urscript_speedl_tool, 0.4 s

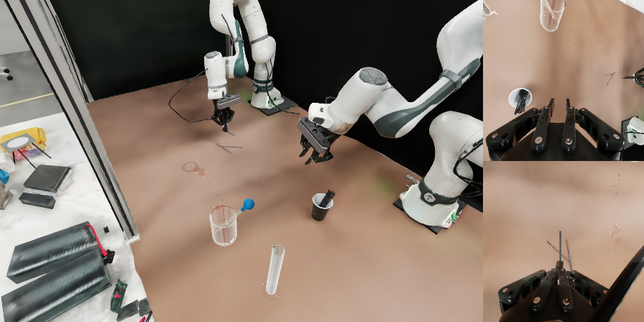R -83 689 1053, 12 97 -19, -80 -2 -60, 3. L 227 567 680, -29 93 22, -51 -34 79, 30. Camera 789, 0 65 76, 100 0 0

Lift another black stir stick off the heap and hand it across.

speedl(in_tool([0.114, -0.013, -0.012, -0.01, 0.17, 0.03]), a=5) # right
rq_move(254) # right
speedl(in_tool([0.012, 0.086, 0.012, -0.20, -0.03, -0.02]), a=5) # left
rq_move(170) # left
